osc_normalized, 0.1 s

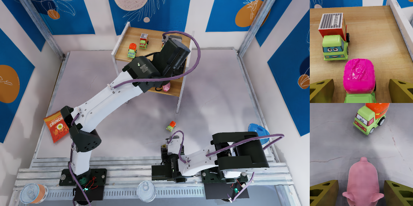R 127 -85 16, 78 4 -62, 6 -100 1, 48. L 359 -74 359, 82 -23 -52, -28 -96 -2, 57. Camera -110 -11 850, 50 0 -87, -2 -100 -1

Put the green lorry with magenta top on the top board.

[0.000, -0.001, 0.002, 0.000, 0.000, 0.000, 0.20, 0.000, 0.000, 0.000, 0.000, 0.000, 0.000, -0.24]
